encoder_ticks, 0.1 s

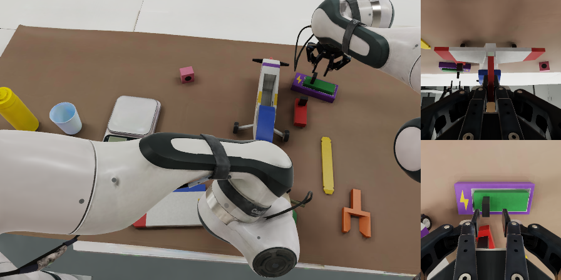R joints 1 37 9 -74 -6 111 29, 723 -301 97, -1 0 -100, -31 -95 0, 34. L joints -34 6 -42 -125 77 124 61, 349 -106 153, 81 -4 -59, 5 100 1, 9. Camera -4 8 856, 49 3 -87, 9 -100 2
2055,2472,2153,1205,1983,3311,2378,34,1664,2118,1576,622,2921,3459,2741,9

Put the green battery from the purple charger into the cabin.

2060,2488,2152,1177,1979,3360,2386,34,1664,2118,1576,622,2921,3459,2741,0
